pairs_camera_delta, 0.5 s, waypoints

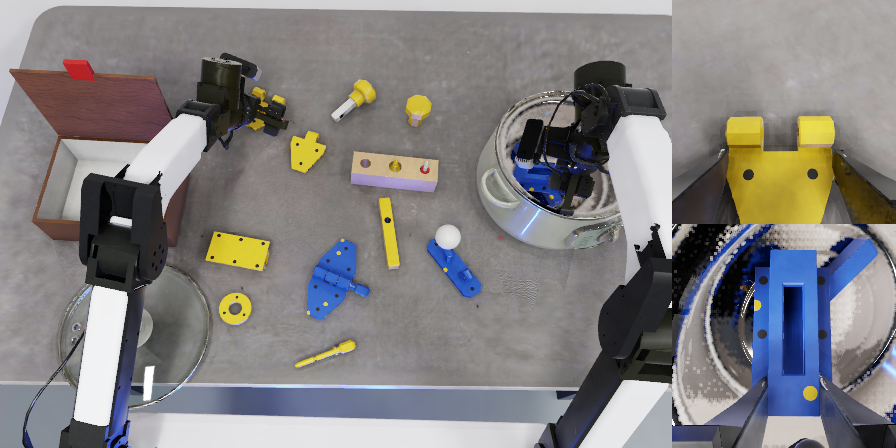R 362 -75 863, 16 22 96, 34 -93 16, 28. L -140 -226 1054, 30 -29 91, 90 41 -17, 63. Camera 882, 1 -41 -91

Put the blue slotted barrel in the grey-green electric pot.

R: position x=+1 y=+5 z=+11 rotation rx=+0.6 ry=+0.2 rz=-0.2 grip=-28 | L: grip=-41
